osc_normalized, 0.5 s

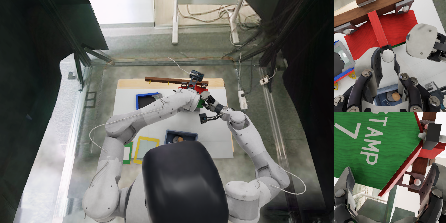R 550 -179 207, 68 69 -26, 18 19 97, 100. L 540 -124 294, 56 -27 -78, -42 -91 1, 18. Camera 29 17 1239, 39 1 -92, 0 -100 -1

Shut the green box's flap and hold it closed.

[0.000, 0.000, 0.000, 0.000, 0.000, 0.000, -0.58, -0.003, 0.003, -0.068, 0.000, 0.000, 0.000, 1.00]
